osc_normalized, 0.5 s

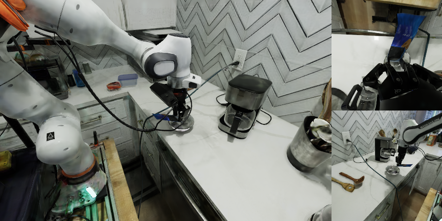R 440 -29 101, 3 3 -100, -6 100 2, 40. Camera 147 -484 516, 37 73 -58, 89 -46 -2

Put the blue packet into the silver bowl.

[-0.070, 0.094, -0.030, -0.008, 0.032, 0.006, 0.40]
